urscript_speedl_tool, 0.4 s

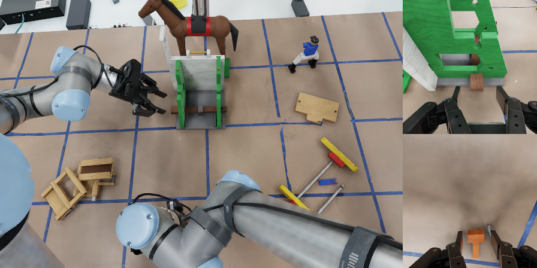R -85 771 53, 17 98 5, -22 -1 98, 45. L -163 720 430, 71 70 -1, -1 -1 -100, 56. Camera 791, -5 91 40, 100 5 0

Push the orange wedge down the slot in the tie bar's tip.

speedl(in_tool([0.000, -0.001, 0.001, 0.01, 0.01, 0.00]), a=5) # right
rq_move(240) # right
speedl(in_tool([0.000, 0.000, 0.000, 0.00, 0.00, 0.00]), a=5) # left
rq_move(92) # left
